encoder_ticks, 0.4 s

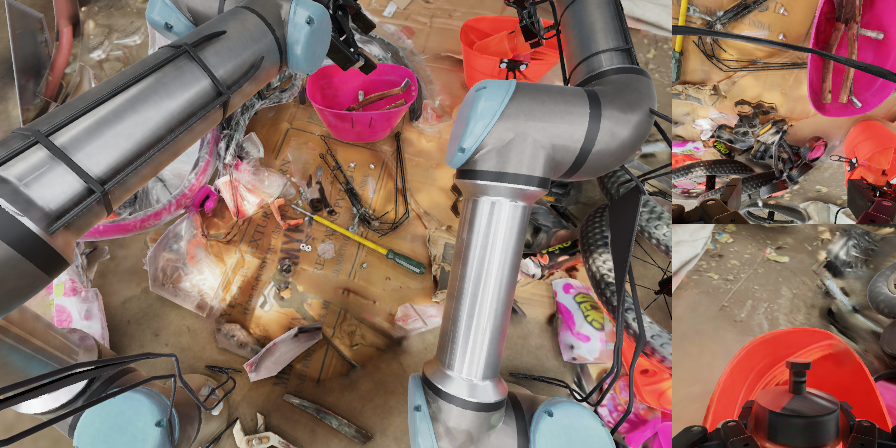R joints 82 -30 32 -92 -127 -89, 847 -449 151, -9 -59 -80, -99 15 0, 67. L joints 63 -74 88 -128 -129 54, 581 -41 339, 0 -71 -71, 100 -1 0, 87. Camera 84 -6 764, 39 4 -92, 2 -100 -3
2978,1707,2417,999,605,1033,67,2761,1204,3050,589,580,2666,87

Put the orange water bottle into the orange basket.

2980,1711,2428,986,603,1036,77,2761,1204,3050,589,580,2666,88
